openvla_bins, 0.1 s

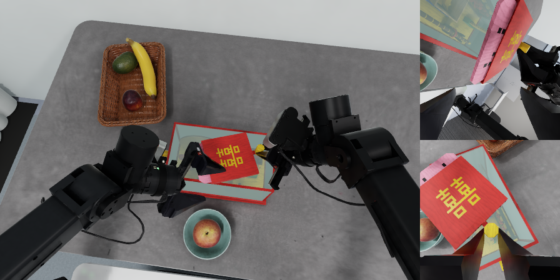R 119 26 600, -56 5 83, 52 -76 39, 17. L 0 91 551, 84 16 52, 45 -74 -50, 87. Camera 765, 0 -38 -92

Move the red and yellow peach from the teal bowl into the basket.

126 128 134 129 133 130 2 130 134 133 120 116 129 255
